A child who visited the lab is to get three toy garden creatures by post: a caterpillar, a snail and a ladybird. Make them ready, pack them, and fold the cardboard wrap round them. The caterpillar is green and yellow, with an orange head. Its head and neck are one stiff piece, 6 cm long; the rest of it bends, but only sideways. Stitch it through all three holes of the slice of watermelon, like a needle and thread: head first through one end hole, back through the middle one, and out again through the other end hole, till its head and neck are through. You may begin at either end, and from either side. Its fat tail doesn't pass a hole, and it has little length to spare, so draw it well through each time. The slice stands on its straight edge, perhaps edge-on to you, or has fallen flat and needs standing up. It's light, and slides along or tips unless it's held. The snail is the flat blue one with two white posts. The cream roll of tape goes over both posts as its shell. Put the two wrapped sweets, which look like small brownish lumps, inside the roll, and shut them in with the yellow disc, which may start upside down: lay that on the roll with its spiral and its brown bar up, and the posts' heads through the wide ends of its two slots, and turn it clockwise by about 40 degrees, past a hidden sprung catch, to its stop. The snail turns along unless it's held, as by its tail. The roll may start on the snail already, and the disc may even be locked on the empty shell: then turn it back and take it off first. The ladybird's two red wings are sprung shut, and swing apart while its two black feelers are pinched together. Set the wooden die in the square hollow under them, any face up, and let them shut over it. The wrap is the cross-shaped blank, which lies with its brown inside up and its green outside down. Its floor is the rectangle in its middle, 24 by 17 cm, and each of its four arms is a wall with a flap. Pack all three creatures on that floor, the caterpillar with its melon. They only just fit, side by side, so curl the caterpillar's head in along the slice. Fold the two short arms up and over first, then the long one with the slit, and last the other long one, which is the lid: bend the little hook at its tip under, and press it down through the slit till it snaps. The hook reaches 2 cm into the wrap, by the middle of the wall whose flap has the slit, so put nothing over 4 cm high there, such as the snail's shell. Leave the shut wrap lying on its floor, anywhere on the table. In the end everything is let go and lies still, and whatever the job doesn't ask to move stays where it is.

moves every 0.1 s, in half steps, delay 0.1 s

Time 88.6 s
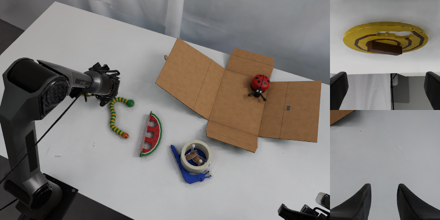C561 R582645266535577554584500446028 L422671382438557554434499425087

L502452495495482474495
L506462495492468458492
L509474496491460445492
L514484496490456439492
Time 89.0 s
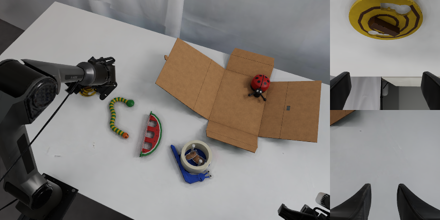C561 R582645266535577554584500446028 L422666380440567544444504418078

L517488494489456437492
L520486495491456436492
L520484495491456436492
L518482496491454436492
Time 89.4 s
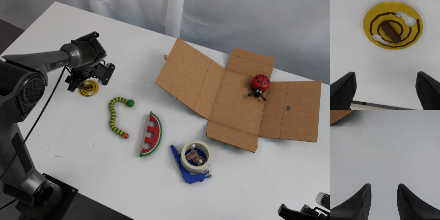C561 R582645266535577554584500446028 L423665379459588522475512404065

L519480498491454436492
L522478499491454436492
L522476499494456437492
L522476501494462443492
